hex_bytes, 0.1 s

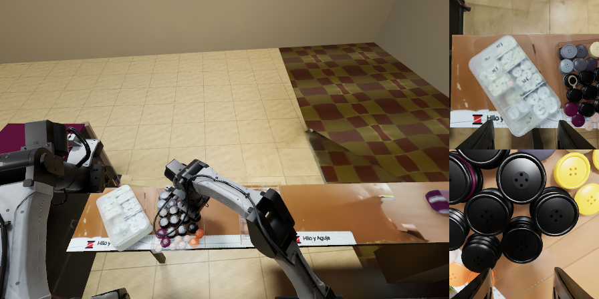R -96 743 350, -6 100 4, 51 0 86, 43. L -337 511 322, -2 89 46, 100 1 3, 43. Camera 815, 1 76 65, 100 -1 0

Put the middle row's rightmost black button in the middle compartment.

80B80183F7F6805804914800800800800800800919
